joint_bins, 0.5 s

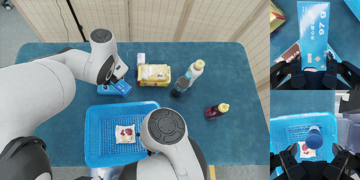R joints 20 -31 14 -159 9 129 68, 290 -55 223, 0 -1 -100, -100 -7 1, 76. L joints -7 21 -4 -120 4 141 66, 575 142 108, 0 1 -100, -82 57 1, 46. Camera 239 3 854, 36 3 -93, 9 -100 1

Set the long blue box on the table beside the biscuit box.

128 128 128 128 128 128 128 229 129 128 127 128 128 128 128 17
